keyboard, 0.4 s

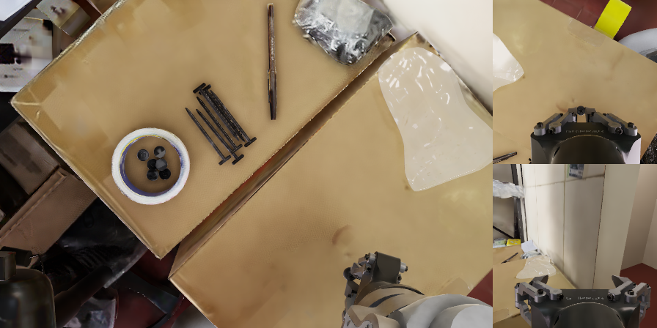R 491 540 -181, -24 28 93, 97 -1 25, 102. L 168 610 -153, 8 100 -2, -29 1 -96, 14. Camera 720, 7 100 -4, 100 -7 0

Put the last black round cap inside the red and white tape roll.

L> a41 r5 w20 q1 j1 x14
